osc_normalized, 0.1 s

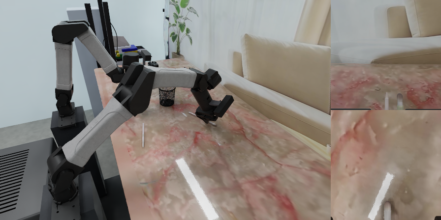R 585 -82 20, 48 -16 -86, -84 -37 -40, 32. L 487 160 120, 99 -10 -8, -9 -100 3, 4. Camera 142 -631 530, 32 76 -56, 92 -39 0

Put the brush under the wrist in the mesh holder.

[0.000, 0.000, 0.000, 0.000, 0.000, 0.000, 0.21, 0.000, 0.000, 0.000, 0.000, 0.000, 0.000, 1.00]
